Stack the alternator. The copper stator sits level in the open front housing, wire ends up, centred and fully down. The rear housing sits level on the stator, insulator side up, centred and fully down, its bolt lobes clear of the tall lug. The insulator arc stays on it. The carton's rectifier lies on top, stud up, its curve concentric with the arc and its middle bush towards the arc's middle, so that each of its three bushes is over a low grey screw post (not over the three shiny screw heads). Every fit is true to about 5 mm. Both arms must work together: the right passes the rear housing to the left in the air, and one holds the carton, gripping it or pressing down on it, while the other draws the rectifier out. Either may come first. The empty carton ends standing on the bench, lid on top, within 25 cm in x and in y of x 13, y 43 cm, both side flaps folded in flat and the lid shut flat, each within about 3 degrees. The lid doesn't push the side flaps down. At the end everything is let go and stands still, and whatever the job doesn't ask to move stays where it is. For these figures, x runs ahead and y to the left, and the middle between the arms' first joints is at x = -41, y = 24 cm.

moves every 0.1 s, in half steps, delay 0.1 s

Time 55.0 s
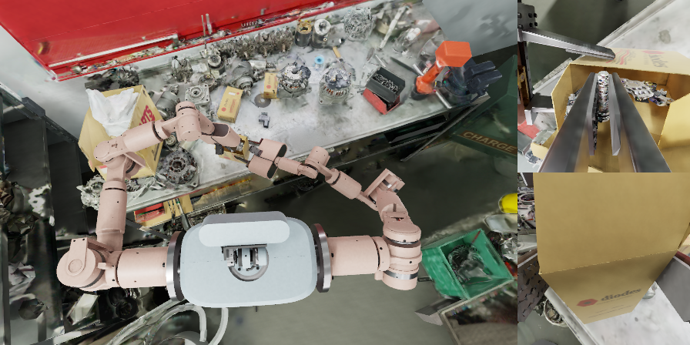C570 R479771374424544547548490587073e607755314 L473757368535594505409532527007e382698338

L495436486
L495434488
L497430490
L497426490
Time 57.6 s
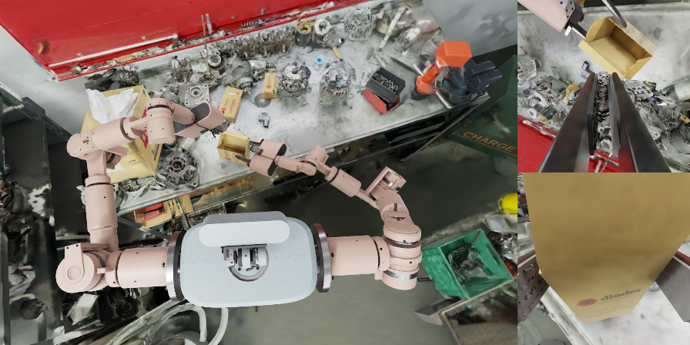C570 R480783379423546545549497587073e608754315 L462731375534590528414542471007e372686336

R502520506 L483508519502472492494
R502516506 L485506515500480496494
R502514504498500500490 L487508515500480496494
R500516502 L485510519502474492494e496526498
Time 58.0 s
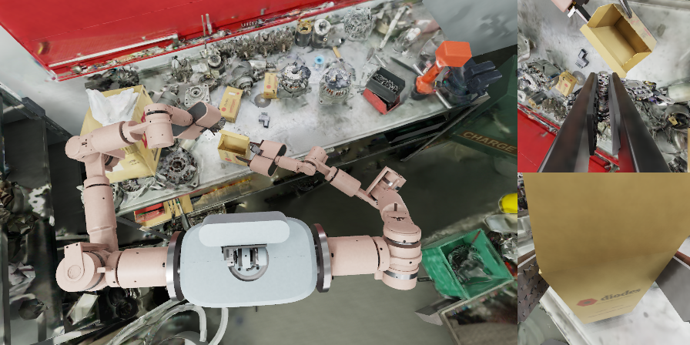C570 R480787379423546544549500587073e608753315 L459732378533588534423546456007e370688336

R500512502 L487508515502480494494e498526498
R500512500 L487510515500480494494
R500514500 L485510519500474494494
R500512500 L487510517502480494494
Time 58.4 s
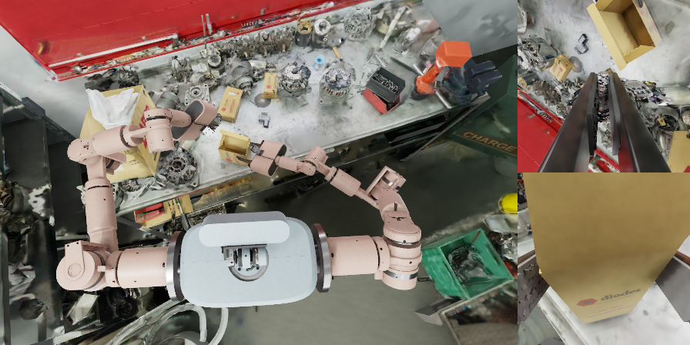C570 R480789380423546544549499587073e609753315 L457734382531586541435550444007e369692335

R500504500 L487510517502482494494
L483514519502476492494
L487512515502480494494e502530498
R500500500498500500514 L487512515502480494494e506534498
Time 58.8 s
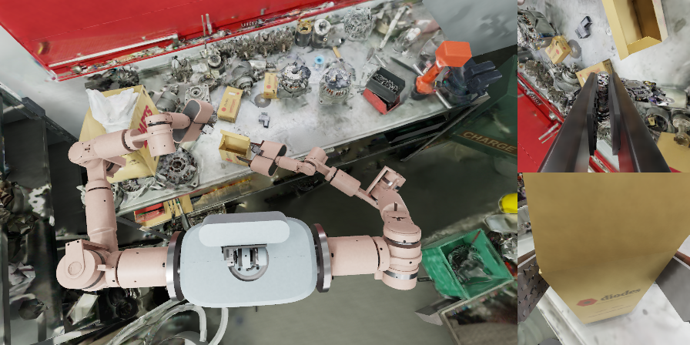C570 R481790380423546544549499587073e609753315 L453737386528584547446554436007e368696335

R500502500498500500510 L487514517502476492494
R500500500500500500507 L489514515502482494494
R510494495498496494500 L487500515504478492494
R520488491495492486500 L485486517504472490494
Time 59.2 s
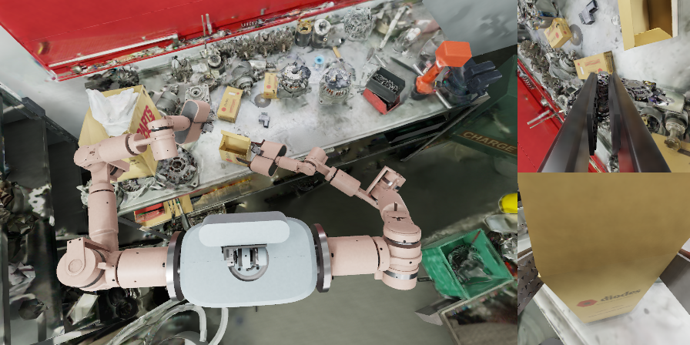C570 R480790379423548542548500588083e609751317 L451739389525581553461558428007e369700334

R531478488491488478500 L481476525504472490494
R539468488489488471500 L476470531505470488494e510512501
R539464488488486469500 L472468535507470488494e510514501
R537464490488484469500 L474468535507472488494
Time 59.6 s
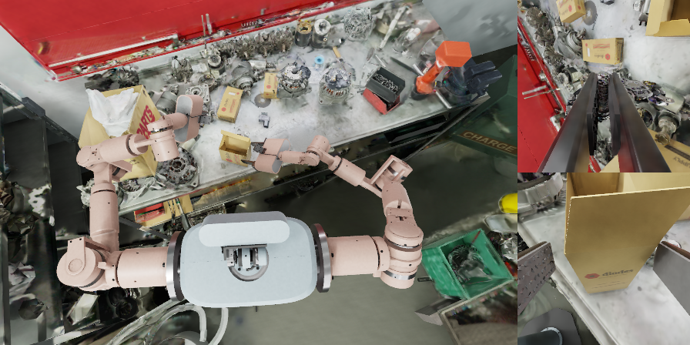C570 R488786376431565531540499592083e610741326 L446733395519577560483563424007e370701335

R530464492490486469500 L472468537507474488494
R528462493490486469500 L470466537509474486494
R520462493488484469460 L470466537509472486494
R514464495488486469460 L472468535509474488494
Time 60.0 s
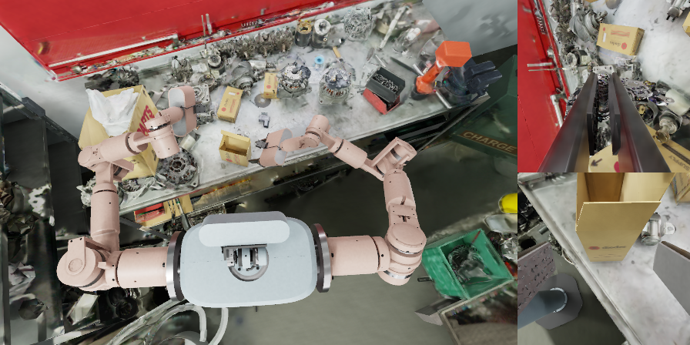C570 R495780374445582517530500595060e606728337 L440727402513573567504567426007e371702335

R504476496493492482460 L485480521504486494494e510508502
R498488500498498496460 L496494506e508510500
R498496500500500500468
R500500500500500500485
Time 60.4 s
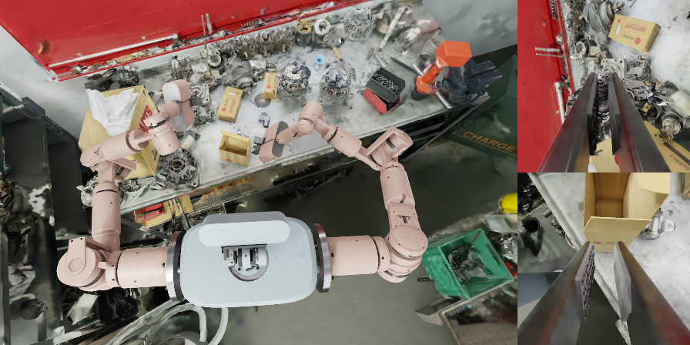C570 R494776374451586514526500596000e600721341 L438724405511571570511569428007e372703335

hold
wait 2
R494500500 L498504500502496492494
R488498499 L496512500505494484494
R482498501500502500500 L492522498507492474494
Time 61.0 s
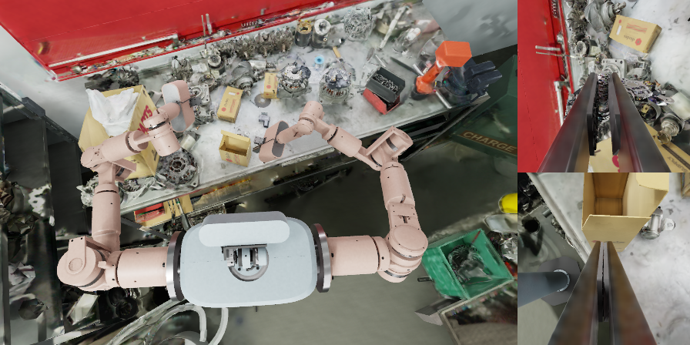C570 R494776373451586513526500596000e599721342 L438725405513569571516569430007e370706333

R476498501 L488526495510488468494
R482498499 L490520496507492482494
R482500501500502500500 L490520498507492482494e491564472
R478502505 L490522498509488470494e488584457
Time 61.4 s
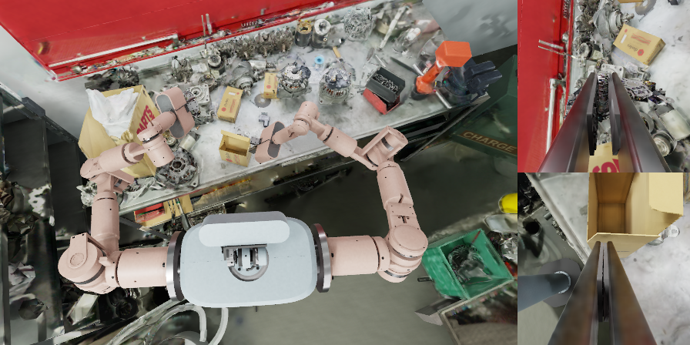C570 R490776373451586514528500596000e596722342 L436728405519561577533570436007e365718328

R484500501 L494524496503492478494
R484500503 L492524496505494480494
R480502507 L490522498509490472494
R484502503 L490522496505492482494e512572457
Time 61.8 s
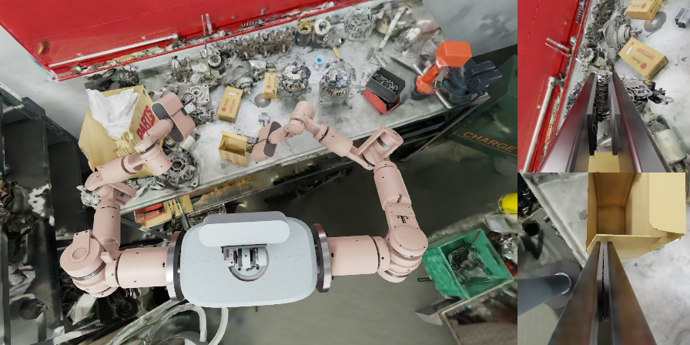C570 R487777374452586514528501596000e592721342 L434732405524553581550565443007e365733319

R482502503 L494522494505492480494
R478504507 L494522496509490470494
R484502503 L498530492501492476494
R484502503 L498528494503492476494
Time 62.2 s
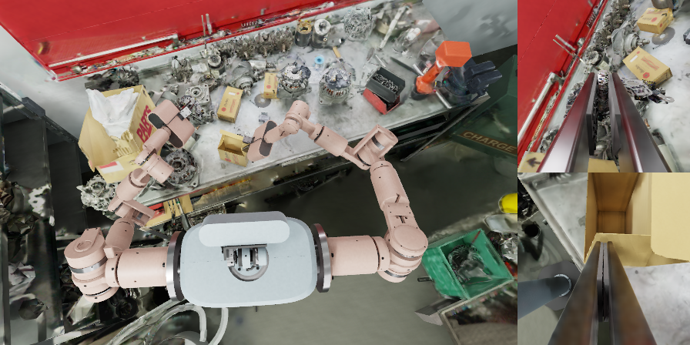C570 R483778375452586514528501596000e588721342 L433737404527546585562559448007e375752306

R480506505 L494522498509488470494
R484504503 L496524494503492478494e541550438
R486508503 L496522494503492478494
R484512505 L492520496509488470494
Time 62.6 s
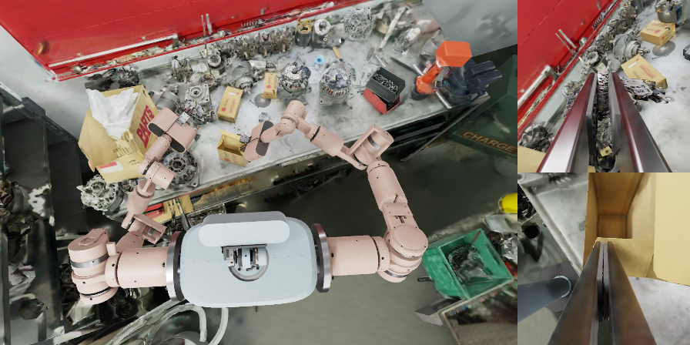C570 R480779376452586514528500596000e585722342 L432739404528536589575549456007e383763293

R488508501 L494522494505492480494
R492512502 L496524492505494480494
R492520504 L492520494509490472494
R494514502 L494522494505492480494
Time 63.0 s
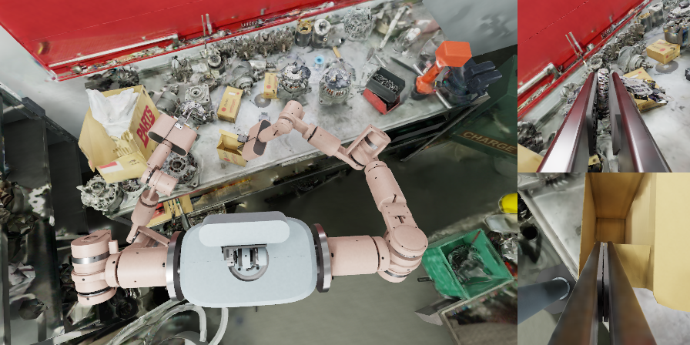C570 R478781378451586514528500596000e583722342 L430743403527526593586537465007e387769280

R498504498 L494520492505492480494
L493520490509488470494
L494520492505492480494
R496492500 L497520490503494482494e516508455
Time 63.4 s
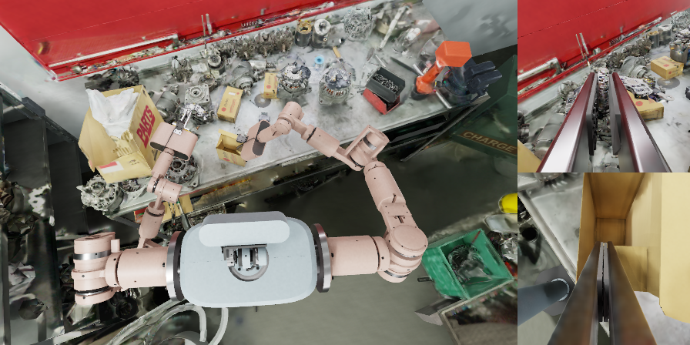C570 R477781378451586515528500596000e582722342 L429748401525518595593525471007e394773266

R492480502 L493516488507492476494e523506443
R492476502 L493522486507492480494
R486480505 L495520484505494486494
R480484507 L497516482502496490494
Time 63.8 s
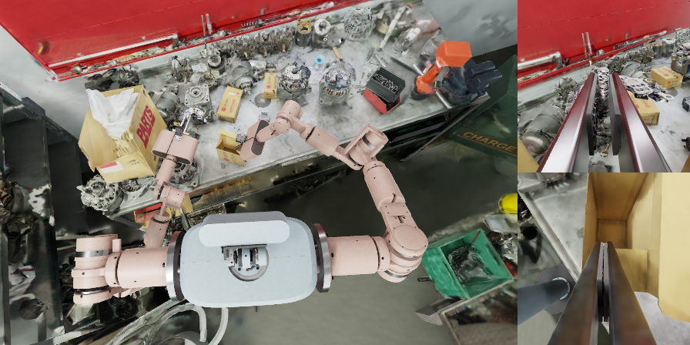C570 R476779378452586514528500596000e580721342 L427750399521510597597513477007e398774257

R476482507 L497516482502496490494e500500466
R474482507 L495516482502496490494e498500468
R474482507 L495516482502498494494
R476482507 L495516482502498492494
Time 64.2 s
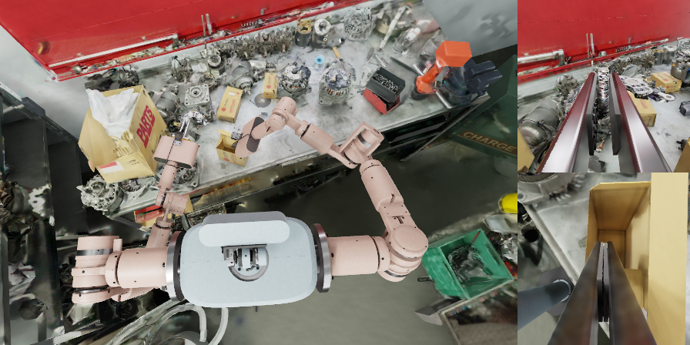C570 R471775379451586514528501596000e576718343 L426753395519507598598507480007e401774250

R484488503 L497510490
R484490503 L497510486500498496494
R478490505 L497510478500498494494
R472488507 L497512472502498492494
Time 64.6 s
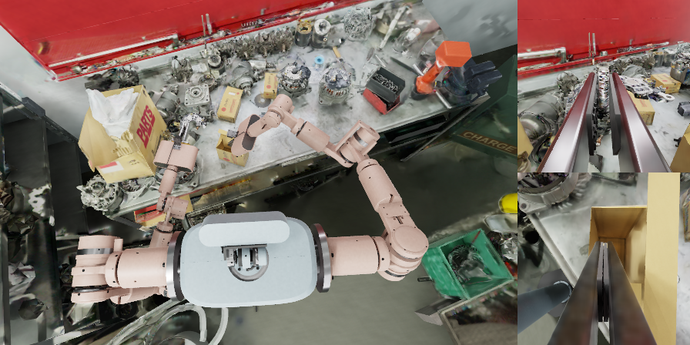C570 R467773380451586514528501596000e571716343 L425755392518505598598503482007e403774244

R472488507 L495512474502498494494e502494462
R476488507 L495512476500498494494e500496468
R474492507 L497512476
R472496509 L497512474
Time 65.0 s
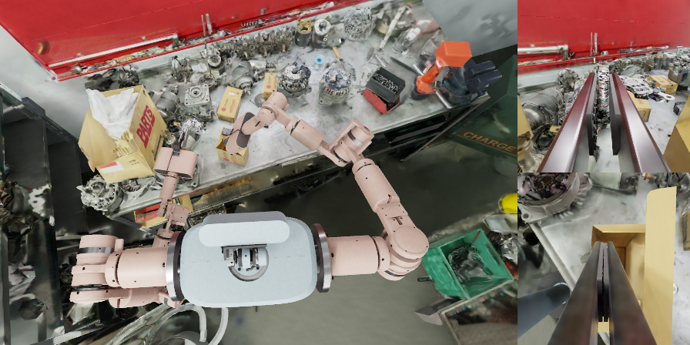C570 R462772381452587514528501596000e565714342 L424757387517504598599500483007e404772238

R478498505 L497508480
R478500505 L497508480
R476500507 L497508476
R482498503 L499506484
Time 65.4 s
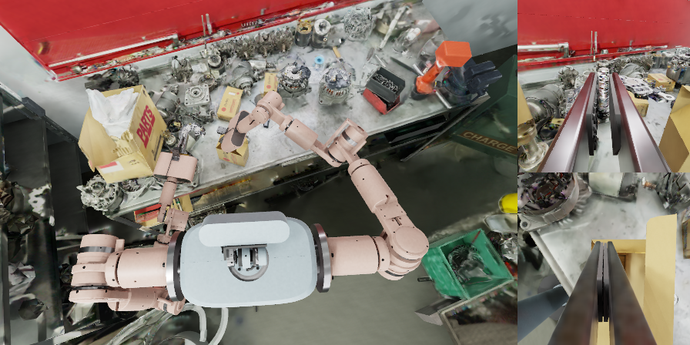C570 R458772383452587514528501596000e560712341 L424759383517504598599499483007e405771232

R482500503 L499506484
R478504507 L497508478e491494474
R484502503 L497508482e489496479
R492510500 L497508482
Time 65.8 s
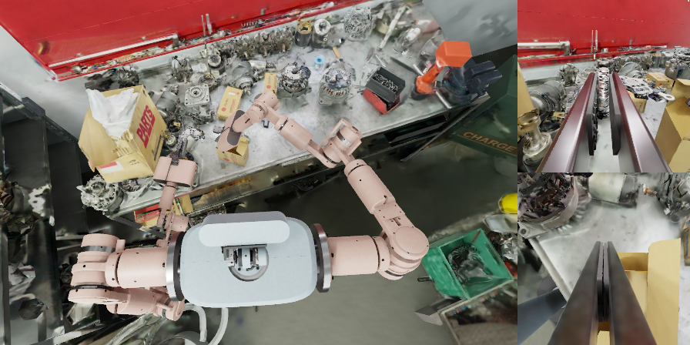C570 R454772384452586514528501596000e556711340 L423761379517504599599499483007e404770228

R496520502 L497510478
R496516502 L499508484
R502516498 L499508482
R508520496 L497508478
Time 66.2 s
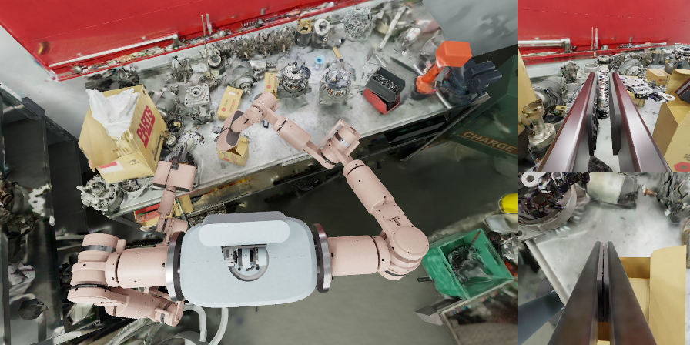C570 R454775384451586514528500596000e556712340 L423762375517504598599499483007e404769224

R508516498 L497506484
R510516499e514502505 L497506482
R512520497e516506505 L497508478
R510514499 L499508484
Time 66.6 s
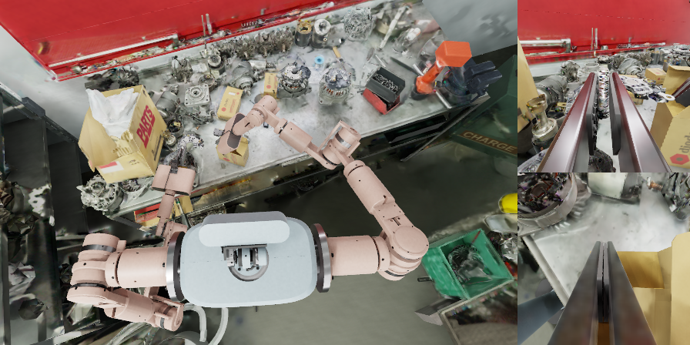C570 R455779383452586514528500596000e557714340 L422764371517504598599499483007e405767220

R506514500 L499506484
R504520500 L497508478
R504516500 L497508482
R502506500 L495508482
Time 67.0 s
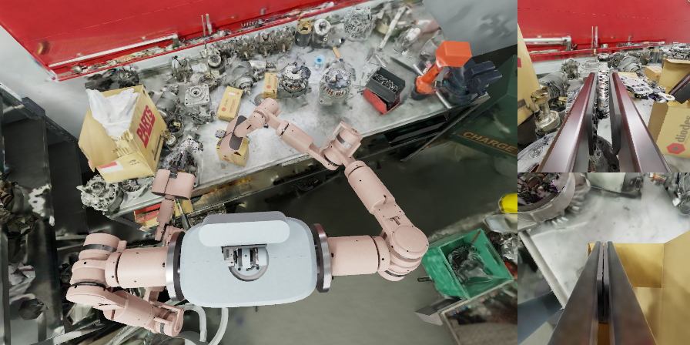C570 R455781383450586514528500596000e559715340 L421766368517504598599499483007e406765215

L493508478
L495506484
R504490500 L495506486
R506478498 L491508480
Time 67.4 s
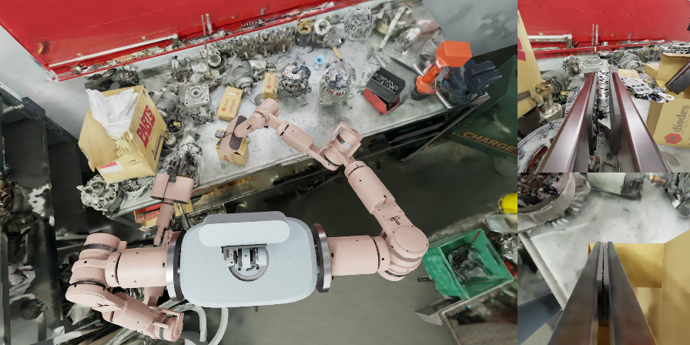C570 R456781383451586514528500596000e559715340 L420767364517504598599499483007e406763212

R504482500 L493508484
R506482500 L489508489
R508476498 L481508489
R510472501 L477508487
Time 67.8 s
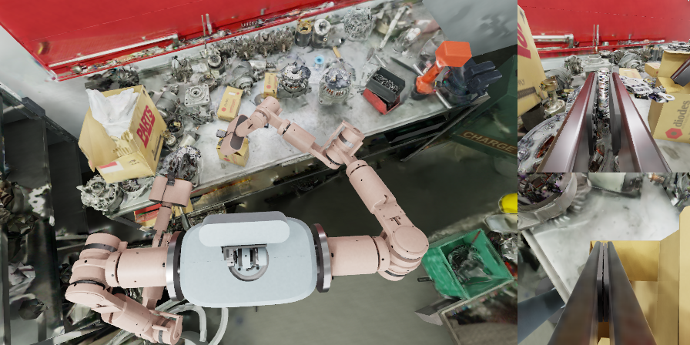C570 R458777382451586514528500596000e561714341 L417768362517504598599499483007e405762209

R510472501 L477508487e497494488
R506480500 L484506491e502496494
R510482501 L488506497502500506494
R514480501 L488502499
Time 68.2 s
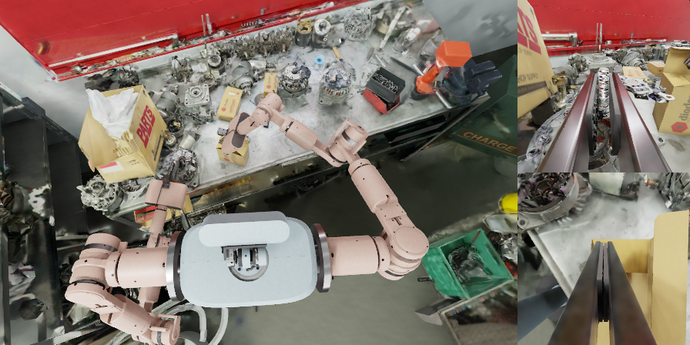C570 R459773382451586514528500596000e563712342 L414770360517504599599499483007e404761208

R514478503 L486500499
R512478501 L488502499
R512480501 L488502501
R512484501 L490500501
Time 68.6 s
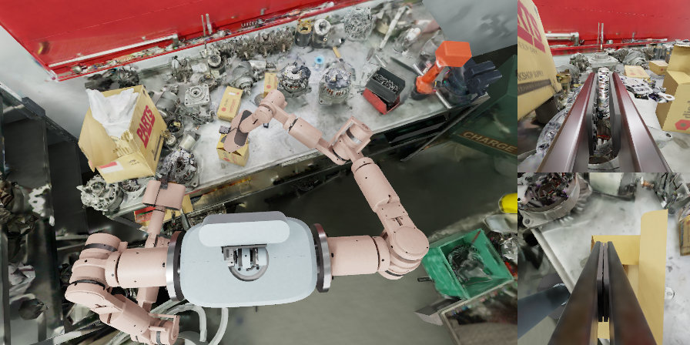C570 R462769382451586514528500596000e566711343 L411771360517504599599499483007e402761207

R508488500 L492498500
R520468499 L486484499
R534448498 L480468499
R526464503 L488476499
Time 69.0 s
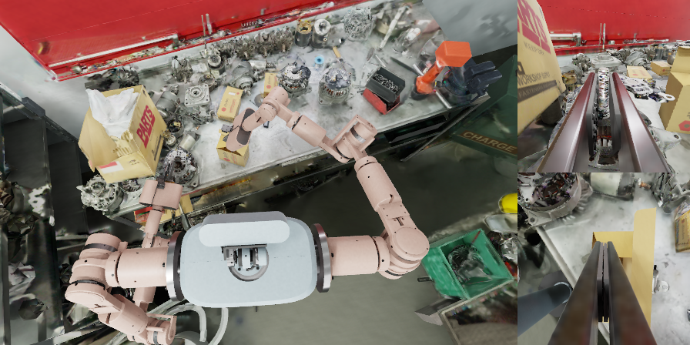C570 R466763381451586514528500596000e568709344 L408767360516503599599499484007e399762207

R510488504e510486506 L498490500
hold
hold
hold
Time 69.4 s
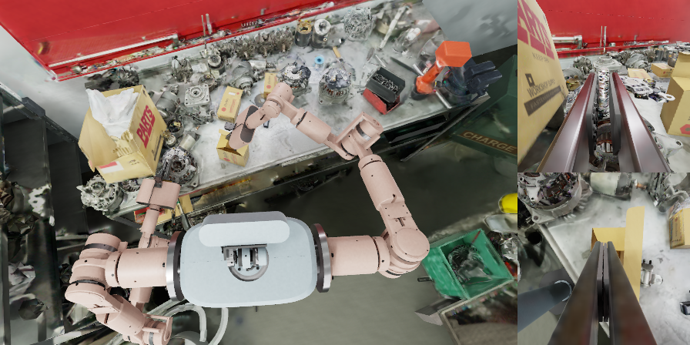C570 R467761381452586514527500596000e571707346 L407767360516503599599500484007e397762207

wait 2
R502500506
R503500512
R505500520502502500500
R507500526502504500500
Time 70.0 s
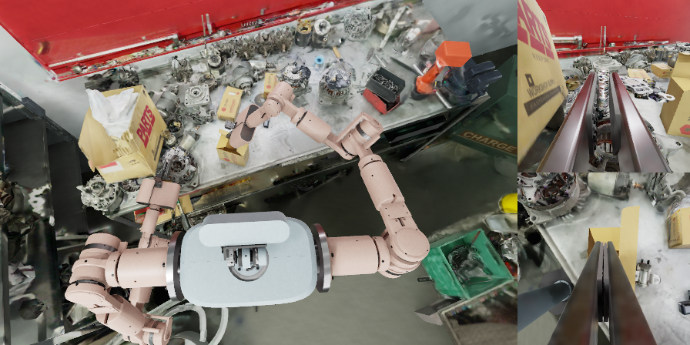C570 R468761383451586514528500596000e571706346 L407766360517503599599500484007e397762207

R507500526500504498500
R507500526500504498500
R507500526500504500500
R507500526
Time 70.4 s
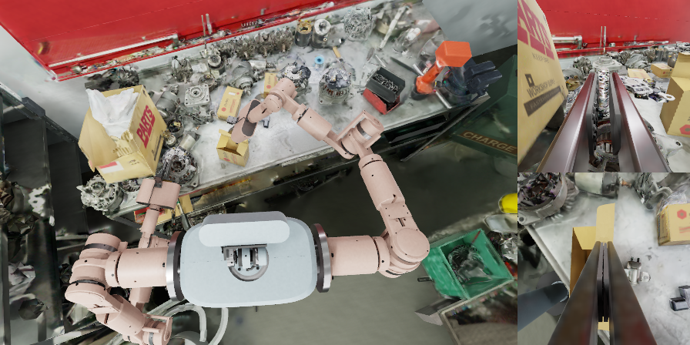C570 R470762389453587516531500595000e570705346 L407766360517503599599499483007e397762207

R507504526500504500500
R507510524
R503518516
R503524510
